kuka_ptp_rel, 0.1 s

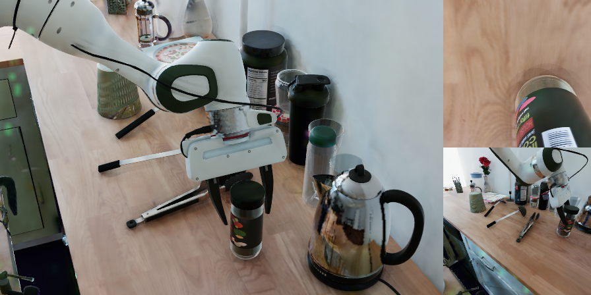R joints -16 15 -11 -108 -31 131 -49, 558 -369 106, -2 -47 -88, 100 -5 0, 86. Camera 154 -1156 893, 33 74 -58, 91 -41 0

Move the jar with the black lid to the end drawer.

PTP_REL {A1 -0.01, A2 0.05, A3 0.02, A4 0.10, A5 0.07, A6 -0.14, A7 -0.09}
GRIP(82.2)
